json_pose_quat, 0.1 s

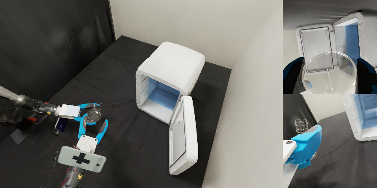R 302 -86 267, 83 55 -8, 47 -78 -42, 78. L 332 -4 157, 63 -75 -19, 77 62 11, 86. Camera 244 -437 874, 41 41 -82, 70 -71 0
{"right": {"position": [0.302, -0.086, 0.267], "rotation": [0.330, -0.734, -0.054, -0.591], "gripper": 0.078}, "left": {"position": [0.332, -0.004, 0.157], "rotation": [0.591, 0.365, 0.681, -0.235], "gripper": 0.086}}

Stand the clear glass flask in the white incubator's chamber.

{"right": {"position": [0.302, -0.079, 0.268], "rotation": [0.339, -0.733, -0.057, -0.586]}, "left": {"position": [0.333, -0.002, 0.156], "rotation": [0.590, 0.362, 0.682, -0.235], "gripper": 0.045}}
